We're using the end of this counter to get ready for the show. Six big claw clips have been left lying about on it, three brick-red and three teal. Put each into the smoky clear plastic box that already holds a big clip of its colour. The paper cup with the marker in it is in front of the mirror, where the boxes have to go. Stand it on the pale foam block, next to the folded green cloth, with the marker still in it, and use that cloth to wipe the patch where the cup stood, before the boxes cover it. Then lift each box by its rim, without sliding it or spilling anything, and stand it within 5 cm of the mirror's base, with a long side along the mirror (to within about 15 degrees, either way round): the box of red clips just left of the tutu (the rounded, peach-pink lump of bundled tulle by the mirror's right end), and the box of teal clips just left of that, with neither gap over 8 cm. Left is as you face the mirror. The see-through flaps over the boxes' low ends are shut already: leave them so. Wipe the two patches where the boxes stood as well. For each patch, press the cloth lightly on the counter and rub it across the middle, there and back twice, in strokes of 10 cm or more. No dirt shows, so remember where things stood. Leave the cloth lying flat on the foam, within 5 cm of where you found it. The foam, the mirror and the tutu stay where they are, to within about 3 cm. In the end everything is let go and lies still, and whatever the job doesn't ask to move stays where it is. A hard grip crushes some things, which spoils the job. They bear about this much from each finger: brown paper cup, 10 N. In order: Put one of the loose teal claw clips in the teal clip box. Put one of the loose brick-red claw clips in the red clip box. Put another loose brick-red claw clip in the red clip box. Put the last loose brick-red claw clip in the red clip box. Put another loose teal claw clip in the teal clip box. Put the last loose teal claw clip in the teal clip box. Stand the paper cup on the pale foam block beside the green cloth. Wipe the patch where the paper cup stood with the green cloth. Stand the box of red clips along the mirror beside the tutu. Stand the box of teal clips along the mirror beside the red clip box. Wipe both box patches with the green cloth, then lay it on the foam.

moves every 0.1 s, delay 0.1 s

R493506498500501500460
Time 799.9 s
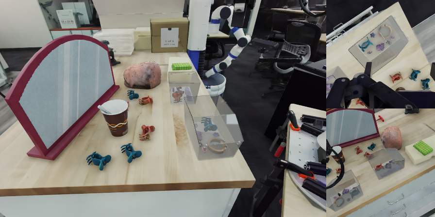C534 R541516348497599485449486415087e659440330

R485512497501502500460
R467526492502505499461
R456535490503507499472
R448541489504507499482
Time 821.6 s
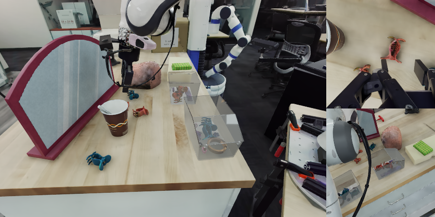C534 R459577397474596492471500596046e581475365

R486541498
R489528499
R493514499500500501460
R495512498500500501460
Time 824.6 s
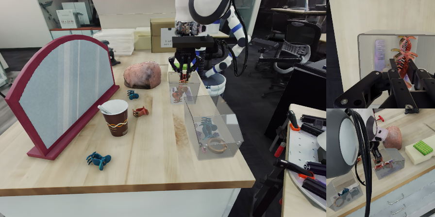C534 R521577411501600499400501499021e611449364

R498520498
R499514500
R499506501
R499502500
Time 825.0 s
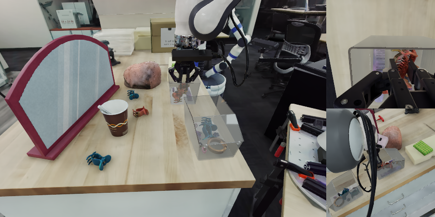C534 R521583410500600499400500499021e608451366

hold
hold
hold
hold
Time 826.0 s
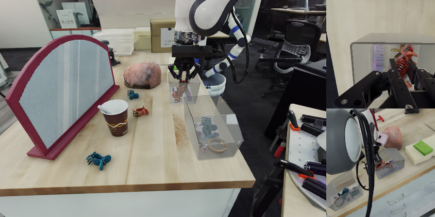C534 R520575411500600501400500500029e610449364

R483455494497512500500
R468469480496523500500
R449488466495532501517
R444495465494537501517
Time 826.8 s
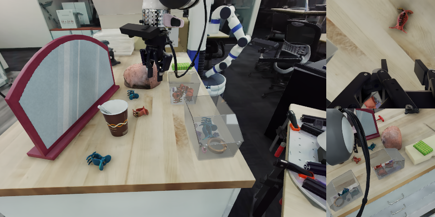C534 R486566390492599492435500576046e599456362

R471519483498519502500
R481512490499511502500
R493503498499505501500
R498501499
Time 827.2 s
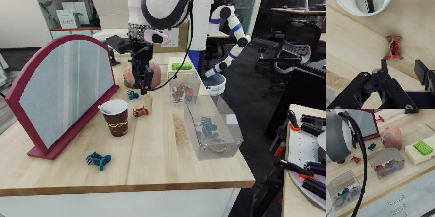C534 R477572385487599493452500588046e592461361

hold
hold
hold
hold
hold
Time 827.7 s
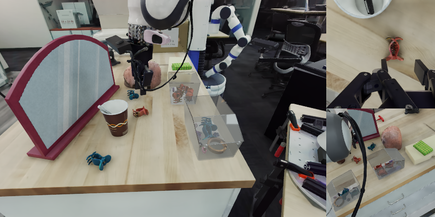C534 R477572385488599493452500588046e591462361

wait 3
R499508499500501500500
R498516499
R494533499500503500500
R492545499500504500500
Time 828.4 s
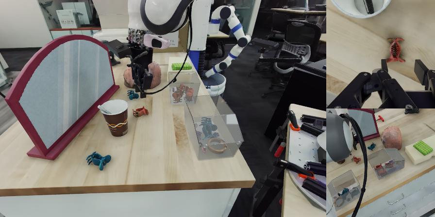C534 R477577385488599492453501588046e590464362

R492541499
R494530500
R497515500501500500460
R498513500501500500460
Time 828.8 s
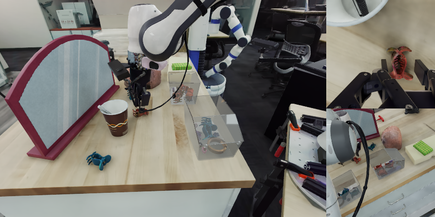C534 R474592384488599492455502589045e584471364

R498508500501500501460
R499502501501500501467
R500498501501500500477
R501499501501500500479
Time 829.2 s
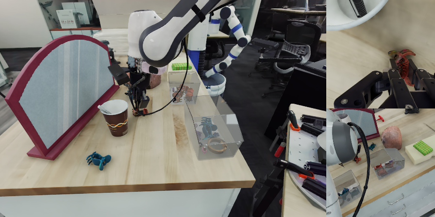C534 R474595384487599492455501589021e582473364

R501499500501500500479
R501499500501500500479
hold
hold
hold
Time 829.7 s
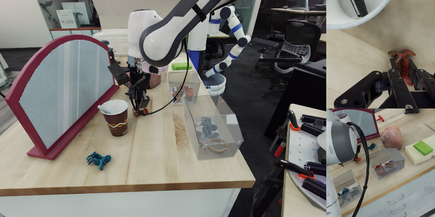C534 R474595384487599493455500589021e583471363

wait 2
R501491501
R502482502
R510462506500497499490
R517450509500494498490
R527445517501485498490
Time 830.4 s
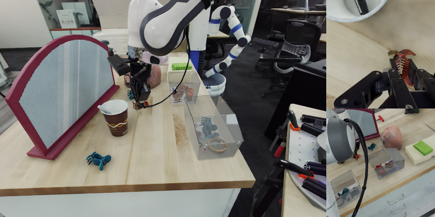C534 R477581387488599494451500587021e589465363

R532449520501479498490
R539458525501474497490
R541460526501471497490
R545467528502468497490
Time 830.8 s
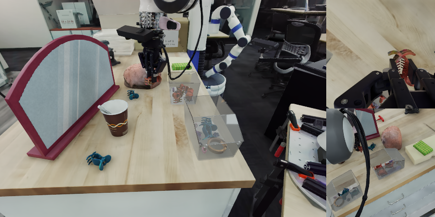C534 R490563396493600494426500567021e600455362

R547473530503465497490
R550486532504464498490
R550494532504464499490
R538515521503473500490
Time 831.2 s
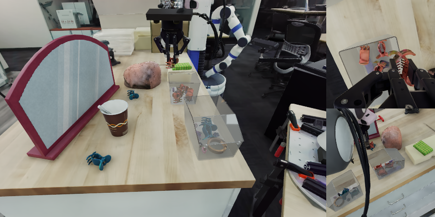C534 R513553411500600498401501514021e612448361

R523529511502483500490
R506546499501492500490
R500551496
R498544494
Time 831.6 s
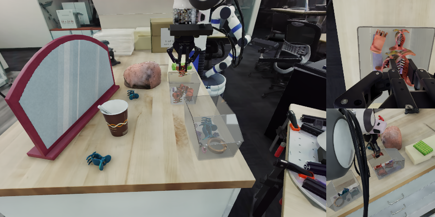C534 R519569413501600500400501500021e613448362

R498534495
R499518498
R499514500
R499507500
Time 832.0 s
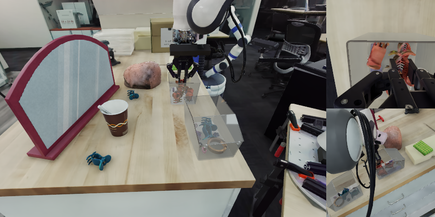C534 R519580411501600500400501500021e609451365

R499503500
hold
hold
hold
R500489501500500500514
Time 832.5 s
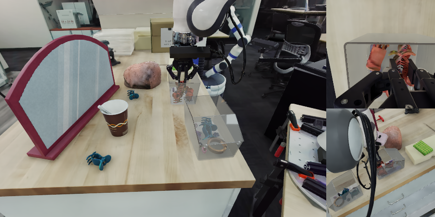C534 R519580411500600500400500500021e609451365

R501479501500500500508
R499463504500499500508
R496455507
R473463509501494502517
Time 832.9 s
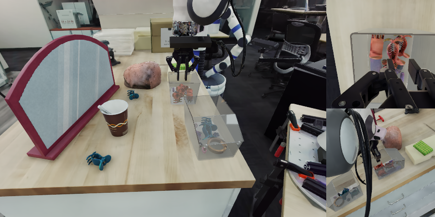C534 R518570413500600501400500499028e611449364

R452474508502488503517
R436494506503485504515
R434502509503484505505
R434511509503485506500
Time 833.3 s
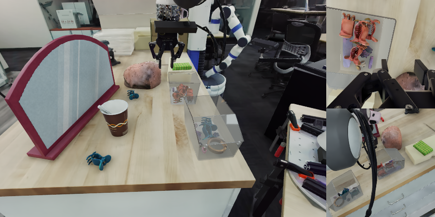C534 R498560416494600505402495481046e605454366

R434517508502485505500
R441522507502486505500
R448523508501488505500
R466516506501492503500
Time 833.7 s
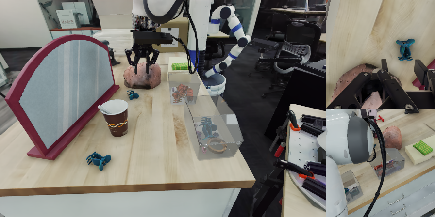C534 R470569419483598506410488458046e590469374

R478510503500495502500
R491502501
R498500500
hold
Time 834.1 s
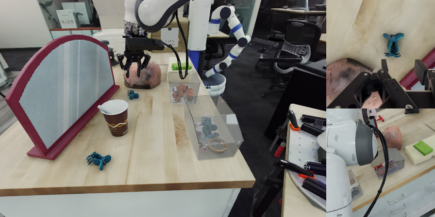C534 R465572420482598506412486455046e585476376

hold
R498509500
R497517501
R492534502
R489545503
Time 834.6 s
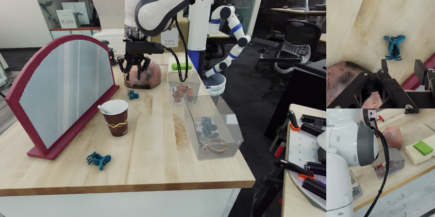C534 R464579420482598505412486455046e583480377

R490542503
R492531504
R495515503500501500460
R496513502500501500460
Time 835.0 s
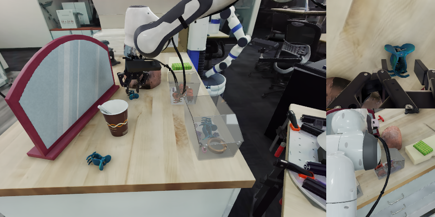C534 R461592421481598505412486454045e579489378

R497508501500500500460
R498502501501500500467
R499498502501500500477
R501500501500500499480
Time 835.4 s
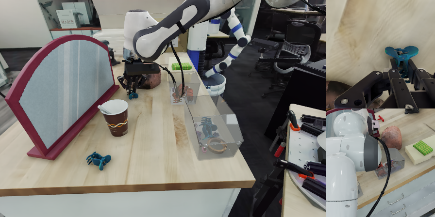C534 R460595421481598506412486454020e578491379

R501500501500500500480
R500500501500500500480
hold
hold
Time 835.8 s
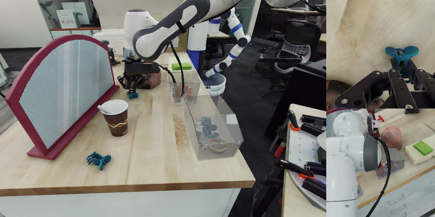C534 R460595421482598506412486455020e578491379

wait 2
R502491499
R504481499
R516466489499502499490
R527458479498503498490
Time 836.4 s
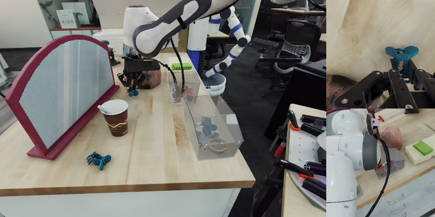C534 R462588421482598506411487456019e582484377

R539460468499504497490
R544466463499506497490
R546473460499506498490
R545473461498506498490
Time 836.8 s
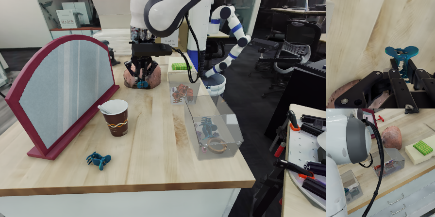C534 R476574409487599506408490461019e591466371

R546474461498506497490
R546475461498506497490
R547478459499507497490
R548480459498507497490
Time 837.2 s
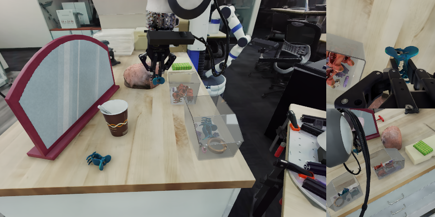C534 R497561390492600504404494471019e608450358

R548483458498507497490
R548484459498507497490
R550488458498506497490
R550490457498506498490
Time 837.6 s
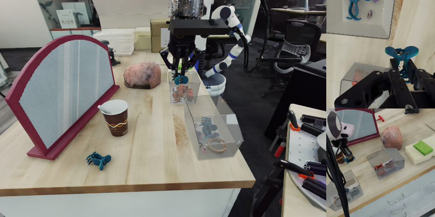C534 R517555373497600502402498481019e625441346

R545500462498506498490
R541509467498506498490
R523528483499504499490
R509540497
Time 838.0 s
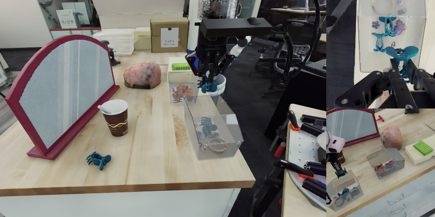C534 R533558360500600499401500488019e634439339

R500551506
R498553508
R498542507
R499534505
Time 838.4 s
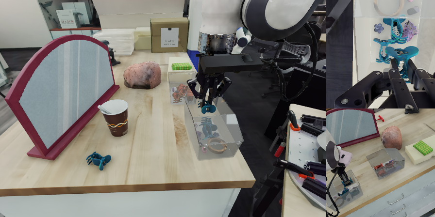C534 R533579362500600499401500488019e626441344

R499520504
R500514502
R500506501
R500502500
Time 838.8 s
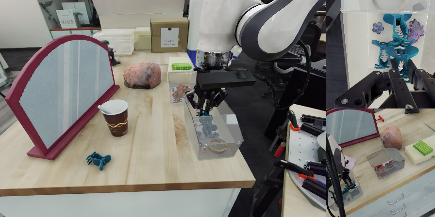C534 R533585363500600499401500488019e620442347

hold
hold
R500491500500500500514
R500482499500500500508
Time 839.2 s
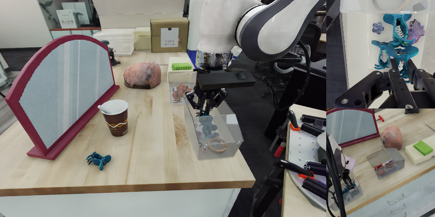C534 R533585363500600500401500488019e621442347

R502461495500500500508
R503449491
R491453485499498499500
R479466483499496499500
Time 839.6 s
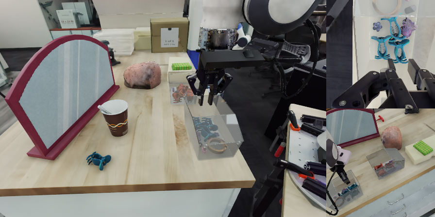C534 R532566360499600500401499487027e628440342

R457484479500493499519
R447491476501491500519
R440496472502488500516
R441498475502486500506
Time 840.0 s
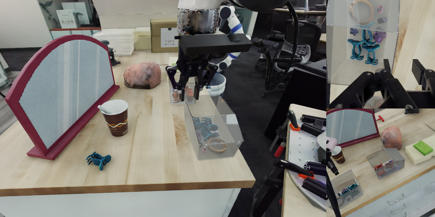C534 R514561351499600501403499476043e622442343

R442500476503484500500
R441503474503481500500
R441507474503478500500
R441509475503476501500
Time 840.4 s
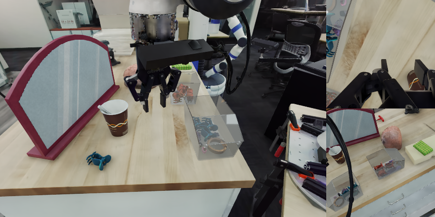C534 R490562341497600504413499450046e603451349

R442513475503474502500
R443516475503472502500
R449517478503473502500
R453516481502474502500
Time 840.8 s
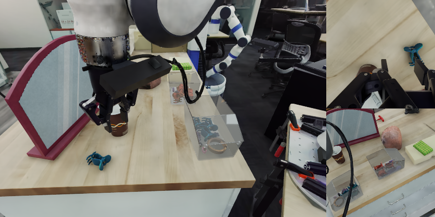C534 R466568330492599506440500420046e585466350

R469510487501482502500
R480505491500490501500
R493500497501495500500
R498499498
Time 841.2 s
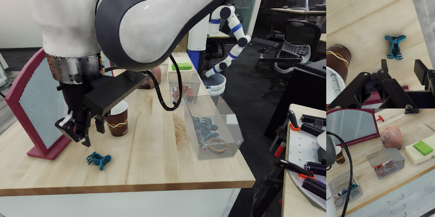C534 R454572325488599505460500408046e576477348

hold
hold
hold
R499508500
R498516500500499500500
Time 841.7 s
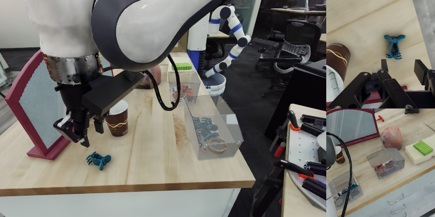C534 R454573325488599506461501408046e575478348

R495534501500497501500
R493544502500497501500
R493541502
R494528502
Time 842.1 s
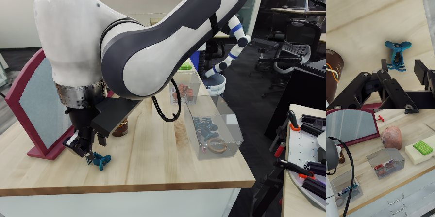C534 R453590326488599505463500407046e572485349

R496515501500500500460
R497512500500500500460
R497508500500500500460
R498502500500499500467
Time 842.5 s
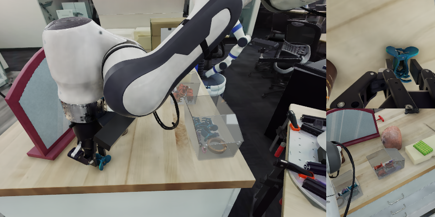C534 R452595326488599505463500407027e570489348

R500498500500499500478
R501499500500500500481
R501500500500500500481
R501500500500500500481
R502490500
R503480499
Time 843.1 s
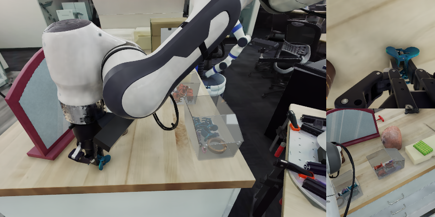C534 R451594326488599505464500407019e570489348

R515461501500494499490
R525450504499488499490
R542452513499477498490
R552462520499468497490
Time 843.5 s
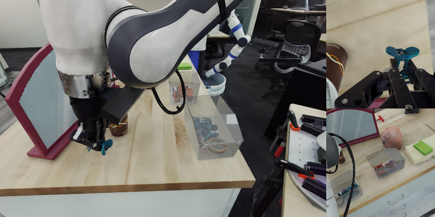C534 R460575328488599503483501401019e580474352

R558473522499463497490
R557472522499461498490
R559472521499461497490
R558472521499461497490
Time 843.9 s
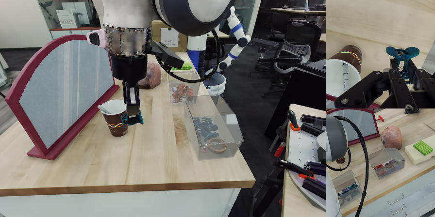C534 R481565337492600498533501405019e596457359

R555474521500463498490
R535485513500477499490
R533486511500479499490
R522491506500481499490
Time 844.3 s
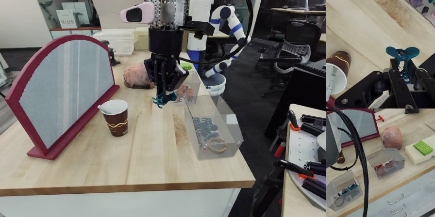C534 R501555344496600496575500434019e615445353

R534487515501479499490
R526492507501481499490
R534490513501478499490
R526492510500480500490
